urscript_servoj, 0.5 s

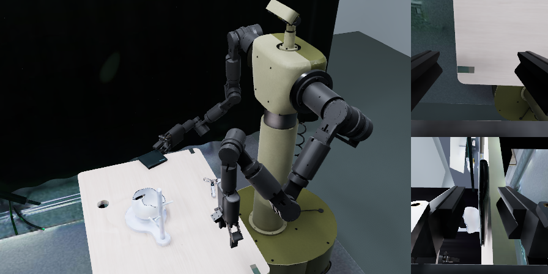R joints -99 76 109 -47 127 78 -47, 466 -345 12, 80 60 1, 1 0 -100, 34. L joints -126 -79 111 -110 -33 138 -39, 408 417 174, -3 0 -100, 3 -100 0, 74. Camera 787 1239 1186, -28 -78 -56, -94 34 0
servoj([-1.7340, 1.3251, 1.9067, -0.8141, 2.2186, 1.3569, -0.8217]) # right
rq_move(142) # right
servoj([-2.1964, -1.3856, 1.9400, -1.9234, -0.5745, 2.4159, -0.6829]) # left
rq_move(11) # left

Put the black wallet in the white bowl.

servoj([-1.7191, 1.3292, 1.8966, -0.8006, 2.2081, 1.3507, -0.8184]) # right
rq_move(255) # right
